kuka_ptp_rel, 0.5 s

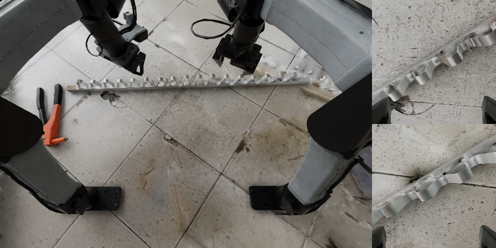R joints 23 122 115 -78 7 51, 403 -160 130, 11 -8 -99, -47 -88 2, 77. L joints -18 120 112 -76 1 12, 407 173 135, 10 -5 -99, -51 -86 -1, 77. Camera 79 -11 547, 30 1 -95, 0 -100 -1

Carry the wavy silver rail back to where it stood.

R: PTP_REL {A1 -5.29, A2 -2.76, A3 -6.35, A4 6.48, A5 -14.25, A6 -61.81}
R: GRIP(78.4)
L: PTP_REL {A1 -2.57, A2 4.26, A3 4.63, A4 -5.89, A5 -12.15, A6 -60.50}
L: GRIP(77.5)
